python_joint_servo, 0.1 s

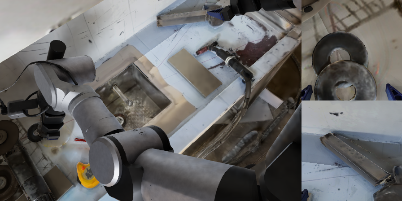R joints -10 -8 -7 -138 -14 87 -93, 435 -224 174, 79 12 -60, 14 -99 0, 103. L joints -56 29 -17 -42 11 76 15, 530 398 12, 22 45 -87, 89 -45 0, 81. Camera 113 343 756, 33 -29 -90, -66 -75 0
right.servo_j([-0.170, -0.137, -0.116, -2.407, -0.251, 1.515, -1.615])
right.gripper.move(0.103)
left.servo_j([-0.974, 0.501, -0.290, -0.728, 0.190, 1.322, 0.267])
left.gripper.move(0.081)

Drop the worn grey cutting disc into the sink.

left.servo_j([-0.974, 0.502, -0.291, -0.727, 0.191, 1.321, 0.267])
left.gripper.move(0.072)
